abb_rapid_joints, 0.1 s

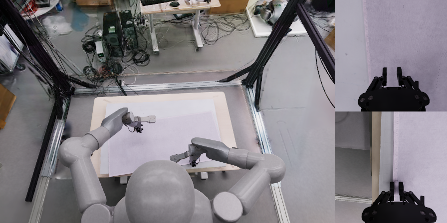R joints 73 51 -105 -111 12 52 51, 310 -184 19, -1 3 -100, 99 10 -1, 9. L joints -91 23 126 -64 -52 23 -38, 553 127 53, 20 -24 -95, -98 -9 -18, 21. Camera -19 -15 1293, 48 -3 -88, -6 -100 0
T_ROB_R: MoveAbsJ [72.6,50.6,-105.2,-111.4,12.0,51.9,50.9], vmax, fine, tool0;
T_ROB_R: g_MoveTo 9.0;
T_ROB_L: MoveAbsJ [-91.1,22.6,125.8,-63.8,-51.9,22.9,-38.2], vmax, fine, tool0;
T_ROB_L: g_MoveTo 20.6;

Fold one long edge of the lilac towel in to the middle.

T_ROB_R: g_MoveTo 0.0;
T_ROB_L: MoveAbsJ [-92.5,26.9,126.4,-70.9,-51.6,24.9,-36.4], vmax, fine, tool0;
T_ROB_L: g_MoveTo 22.3;
